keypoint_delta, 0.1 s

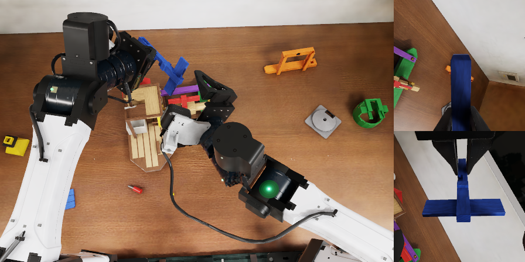R -14 556 300, -45 17 88, 46 -80 39, 95. L -93 555 393, 43 58 69, 45 -80 39, 13. Camera 914, 0 93 37, 100 0 0

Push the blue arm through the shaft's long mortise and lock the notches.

R494499512495504496498497501 L500500500494511495506489505
